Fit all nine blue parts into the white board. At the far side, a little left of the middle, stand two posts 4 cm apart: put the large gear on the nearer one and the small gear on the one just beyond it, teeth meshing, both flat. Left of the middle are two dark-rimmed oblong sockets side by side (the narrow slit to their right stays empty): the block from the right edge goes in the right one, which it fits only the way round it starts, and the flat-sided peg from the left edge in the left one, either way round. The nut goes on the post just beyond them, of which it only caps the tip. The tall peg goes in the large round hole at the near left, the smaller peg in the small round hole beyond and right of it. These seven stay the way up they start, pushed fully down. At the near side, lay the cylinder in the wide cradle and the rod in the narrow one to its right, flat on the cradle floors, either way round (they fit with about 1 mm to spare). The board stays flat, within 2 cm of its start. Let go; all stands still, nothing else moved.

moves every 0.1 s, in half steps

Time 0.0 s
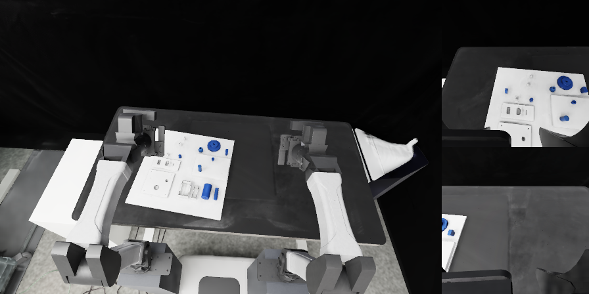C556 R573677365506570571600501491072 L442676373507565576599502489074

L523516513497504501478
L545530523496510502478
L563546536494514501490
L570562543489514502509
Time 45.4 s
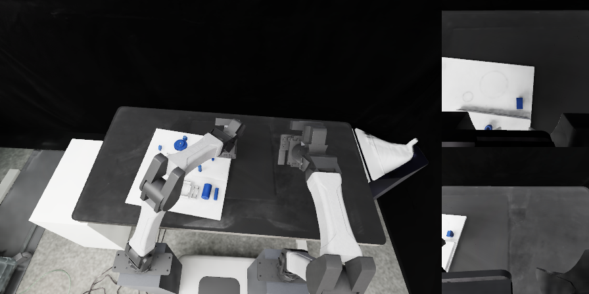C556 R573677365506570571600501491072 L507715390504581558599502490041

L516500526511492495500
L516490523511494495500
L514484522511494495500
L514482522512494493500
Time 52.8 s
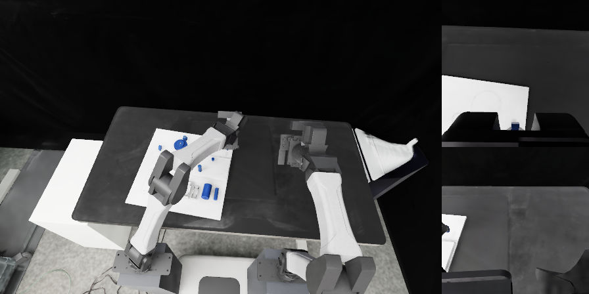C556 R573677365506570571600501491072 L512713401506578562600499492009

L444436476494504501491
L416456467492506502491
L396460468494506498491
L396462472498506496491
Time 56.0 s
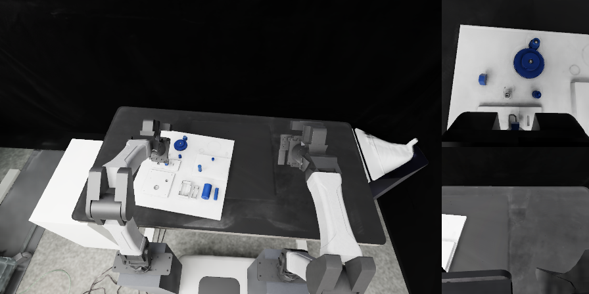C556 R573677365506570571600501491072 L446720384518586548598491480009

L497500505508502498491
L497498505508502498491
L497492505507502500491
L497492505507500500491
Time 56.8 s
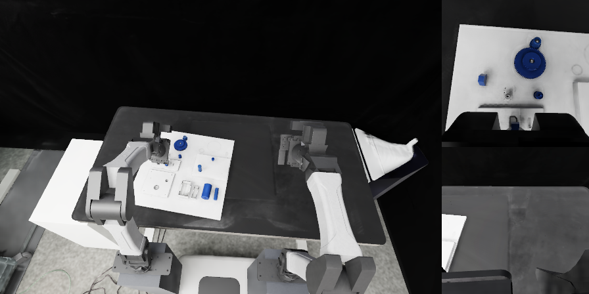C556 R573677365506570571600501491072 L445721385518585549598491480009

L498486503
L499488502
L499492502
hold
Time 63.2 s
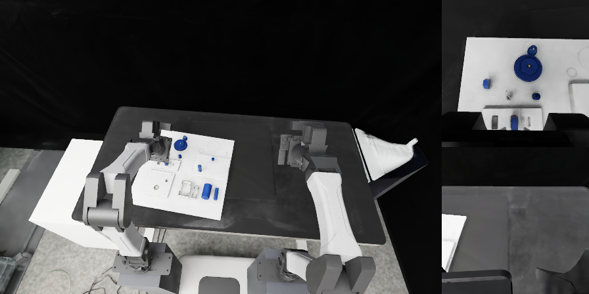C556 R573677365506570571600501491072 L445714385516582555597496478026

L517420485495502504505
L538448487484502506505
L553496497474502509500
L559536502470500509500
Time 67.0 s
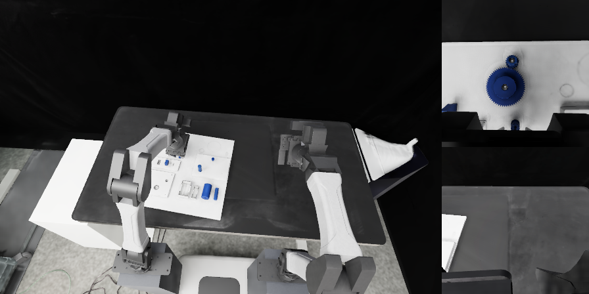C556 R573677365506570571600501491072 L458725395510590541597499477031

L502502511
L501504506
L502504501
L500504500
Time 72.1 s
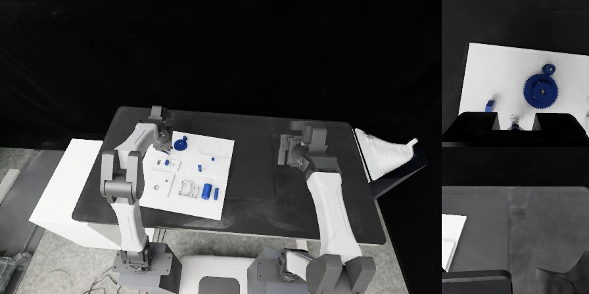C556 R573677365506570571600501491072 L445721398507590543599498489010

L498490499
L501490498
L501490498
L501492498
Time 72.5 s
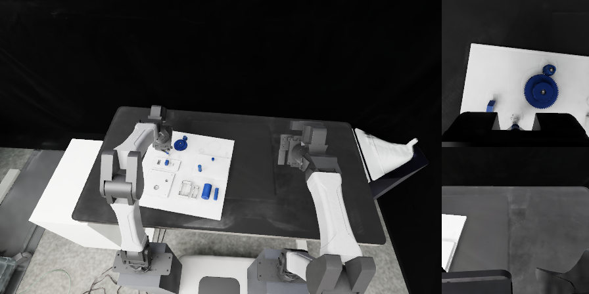C556 R573677365506570571600501491072 L445720398507590543599498489010

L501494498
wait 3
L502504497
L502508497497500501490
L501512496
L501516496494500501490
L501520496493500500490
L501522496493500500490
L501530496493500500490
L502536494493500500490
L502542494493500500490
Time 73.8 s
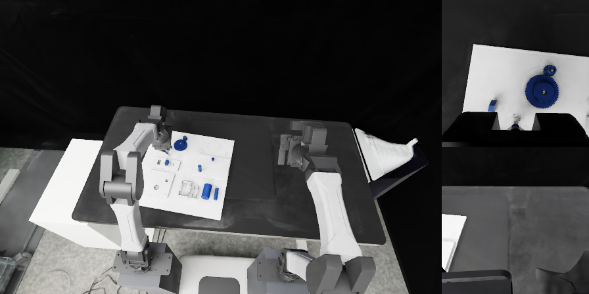C556 R573677365506570571600501491072 L444720398506590543599499489010

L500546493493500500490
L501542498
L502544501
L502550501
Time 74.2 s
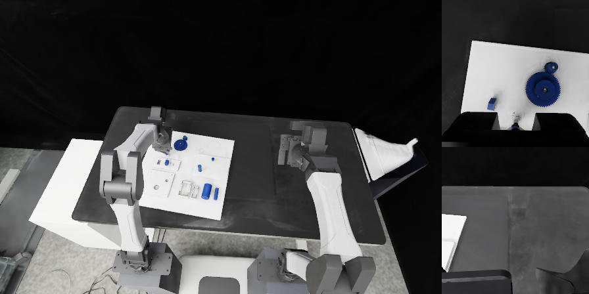C556 R573677365506570571600501491072 L444721397506590543599499489010

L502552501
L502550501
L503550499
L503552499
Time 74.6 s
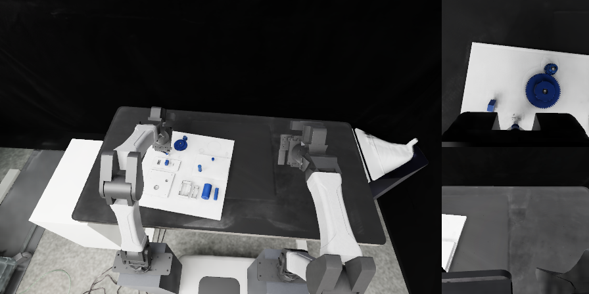C556 R573677365506570571600501491072 L444721398506590544599499489010

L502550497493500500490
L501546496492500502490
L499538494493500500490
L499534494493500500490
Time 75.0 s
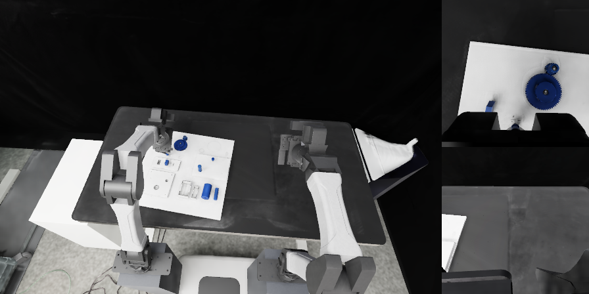C556 R573677365506570571600501491072 L444723398506590544599499489010

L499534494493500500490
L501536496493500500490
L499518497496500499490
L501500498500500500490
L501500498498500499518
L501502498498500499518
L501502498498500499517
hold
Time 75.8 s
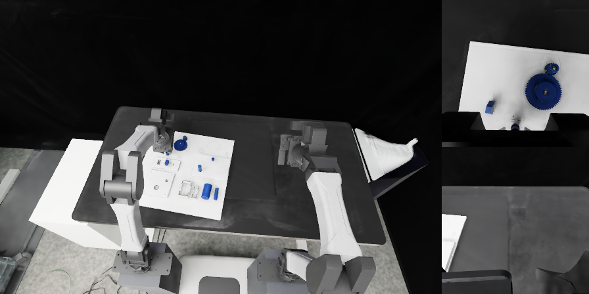C556 R573677365506570571600501491072 L444723398506590544599499489028

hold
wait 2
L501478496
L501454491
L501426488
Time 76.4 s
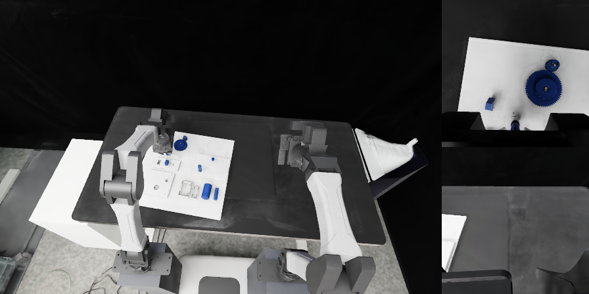C556 R573677365506570571600501491072 L444722396506591541599498489028

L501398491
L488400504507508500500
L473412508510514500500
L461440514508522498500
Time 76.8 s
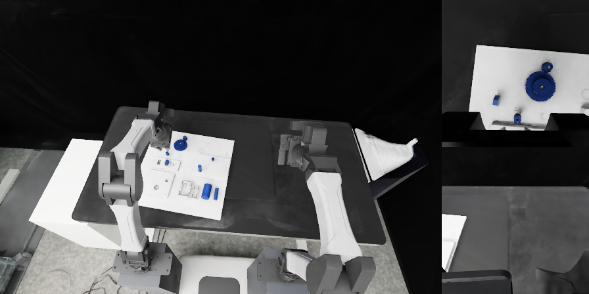C556 R573677365506570571600501491072 L442714397506591541599500486028

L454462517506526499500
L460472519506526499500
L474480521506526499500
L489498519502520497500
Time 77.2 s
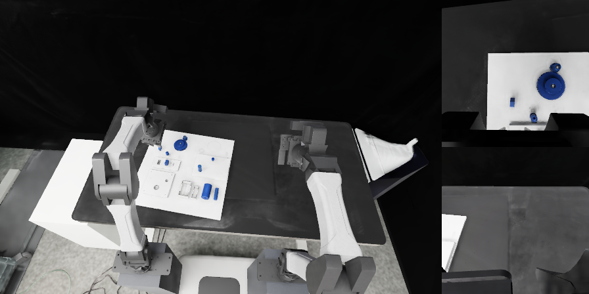C556 R573677365506570571600501491072 L435711399509590543597501476028

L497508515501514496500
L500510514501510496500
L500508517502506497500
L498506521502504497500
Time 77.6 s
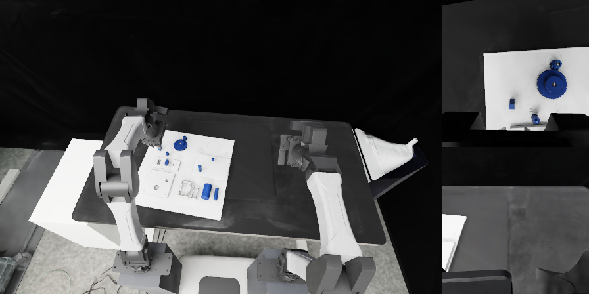C556 R573677365506570571600501491072 L435714399511591540596501472028

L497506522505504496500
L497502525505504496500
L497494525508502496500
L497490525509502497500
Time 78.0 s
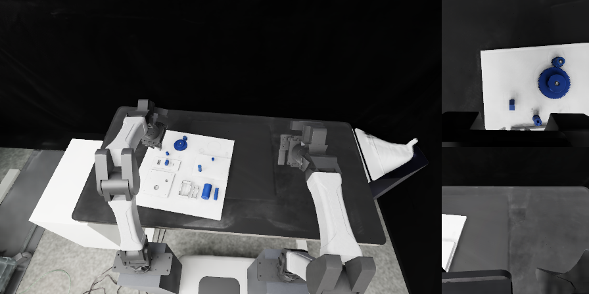C556 R573677365506570571600501491072 L435716399512592538596500471028

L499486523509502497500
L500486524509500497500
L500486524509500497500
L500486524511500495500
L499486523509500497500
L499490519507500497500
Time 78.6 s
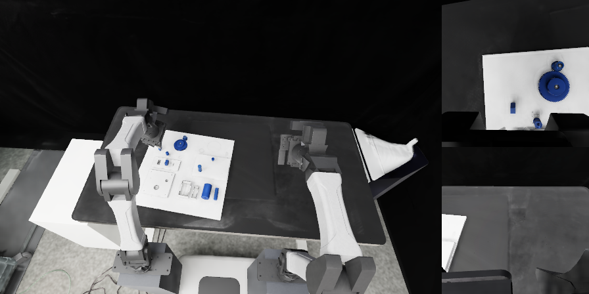C556 R573677365506570571600501491072 L435715401513590541596500471028

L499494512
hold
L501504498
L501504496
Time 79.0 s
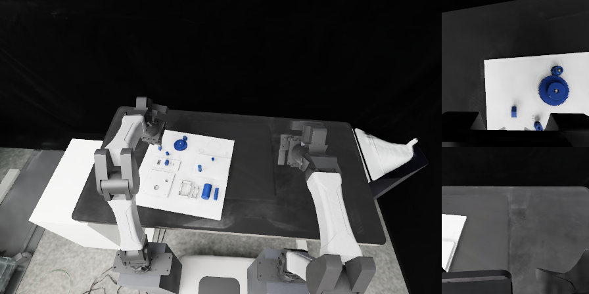C556 R573677365506570571600501491072 L435714403513590542596500471028

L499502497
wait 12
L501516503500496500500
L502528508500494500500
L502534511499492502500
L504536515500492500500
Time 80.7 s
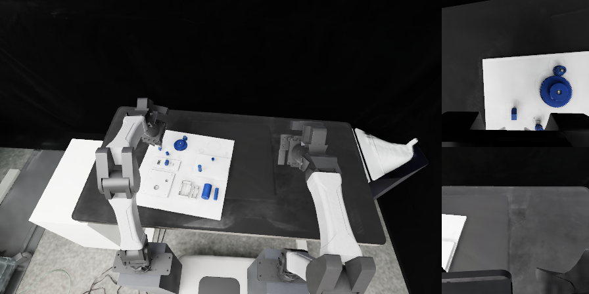C556 R573677365506570571600501491072 L435717403513590541596499471028

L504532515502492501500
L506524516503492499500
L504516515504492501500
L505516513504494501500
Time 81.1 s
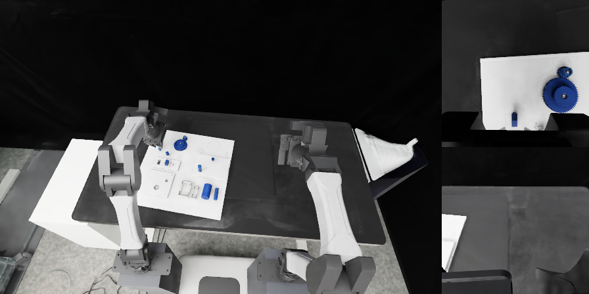C556 R573677365506570571600501491072 L435721404513591540596498472028

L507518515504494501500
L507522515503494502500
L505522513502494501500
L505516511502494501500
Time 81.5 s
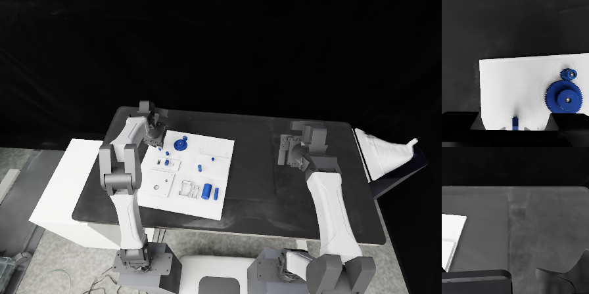C556 R573677365506570571600501491072 L435723405513591540596498472028

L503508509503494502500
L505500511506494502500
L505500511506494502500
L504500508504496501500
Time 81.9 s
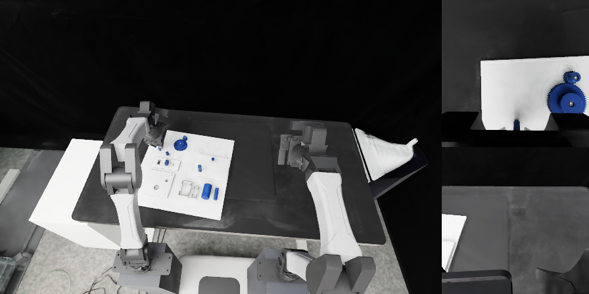C556 R573677365506570571600501491072 L435724407512590542596499474028

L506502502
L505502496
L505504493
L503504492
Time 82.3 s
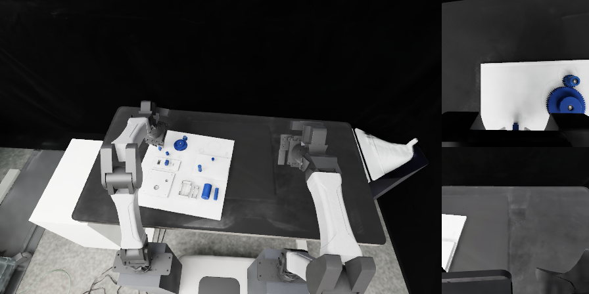C556 R573677365506570571600501491072 L435724407512590542597499474028

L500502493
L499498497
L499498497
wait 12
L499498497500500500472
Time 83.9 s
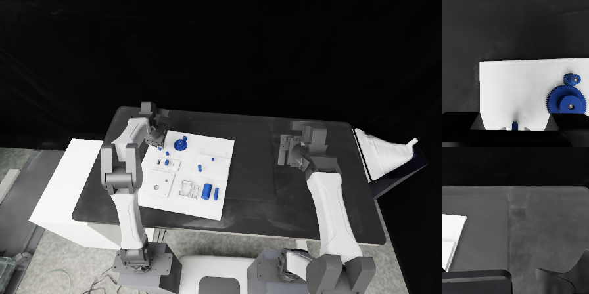C556 R573677365506570571600501491072 L435724407512590542597499474021

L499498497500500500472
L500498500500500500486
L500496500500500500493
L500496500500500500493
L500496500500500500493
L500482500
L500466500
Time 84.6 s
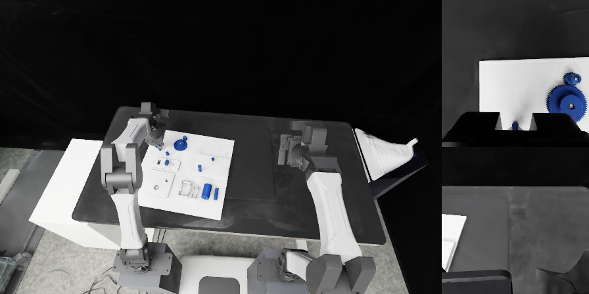C556 R573677365506570571600501491072 L435725406512590541597499475007

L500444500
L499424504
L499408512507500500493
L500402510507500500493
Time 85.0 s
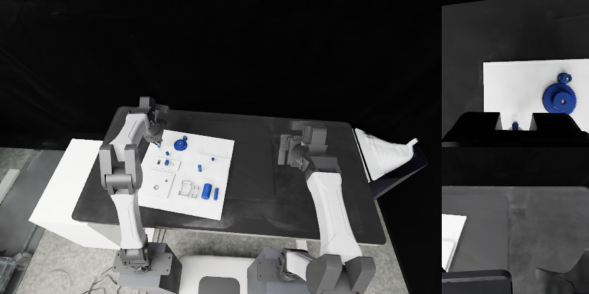C556 R573677365506570571600501491072 L435717406512591540597499475007

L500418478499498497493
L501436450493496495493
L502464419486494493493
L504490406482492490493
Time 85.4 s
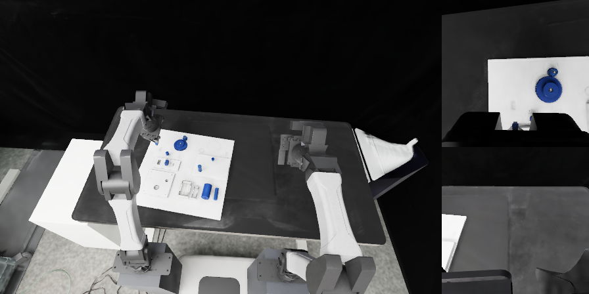C556 R573677365506570571600501491072 L436707400512591540597498475007

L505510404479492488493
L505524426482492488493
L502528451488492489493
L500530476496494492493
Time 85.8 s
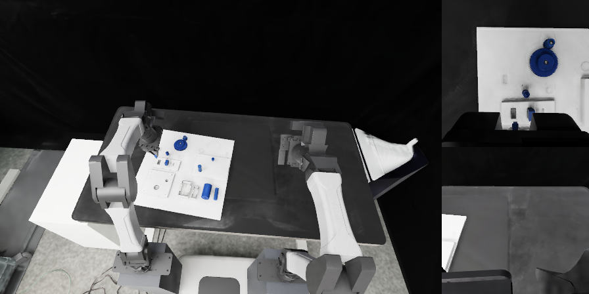C556 R573677365506570571600501491072 L436712387514595529597493477007

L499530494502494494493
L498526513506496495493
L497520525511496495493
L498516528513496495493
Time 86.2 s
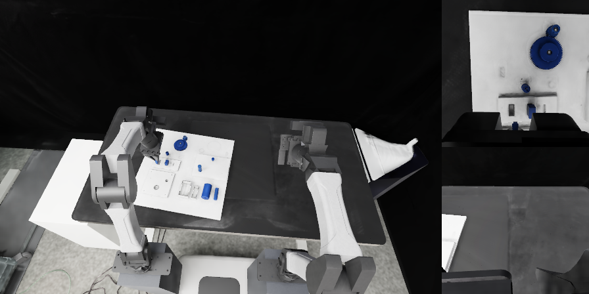C556 R573677365506570571600501491072 L437716384514595527597492478007

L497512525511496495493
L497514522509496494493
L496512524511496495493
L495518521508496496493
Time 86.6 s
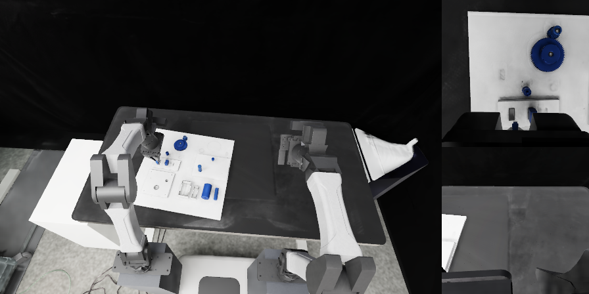C556 R573677365506570571600501491072 L437719385515595528597492478007

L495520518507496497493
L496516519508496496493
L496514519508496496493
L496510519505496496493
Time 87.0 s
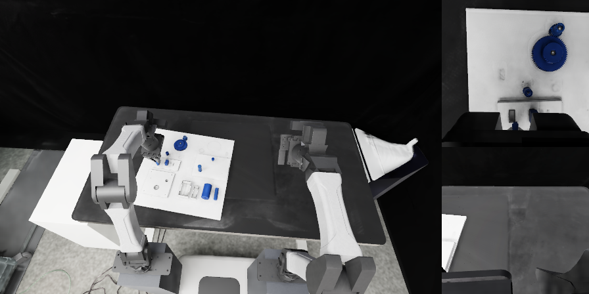C556 R573677365506570571600501491072 L437720385515595529597492478007

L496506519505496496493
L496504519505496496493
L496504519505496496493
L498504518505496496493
